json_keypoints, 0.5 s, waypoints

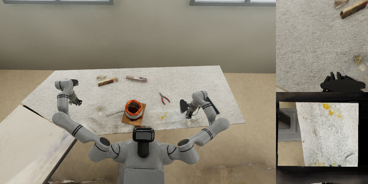R 340 -371 11, 0 -1 -100, 100 -6 0, 21. L 370 503 132, 12 9 -99, -8 -99 -10, 13. Camera -189 27 1196, 54 1 -84, 2 -100 0
{"right": {"points": [339.8, -370.2, 131.4, 319.7, -369.7, 11.4, 360.3, -372.4, 11.5]}, "left": {"points": [355.8, 492.6, 251.0, 368.5, 487.2, 130.7, 371.2, 519.6, 134.0]}}

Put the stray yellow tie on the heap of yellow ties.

{"right": {"points": [340.2, -370.2, 126.0, 329.9, -369.7, 6.0, 349.9, -371.0, 5.9]}, "left": {"points": [356.1, 492.7, 251.2, 368.7, 486.9, 130.8, 371.4, 520.1, 134.2]}}
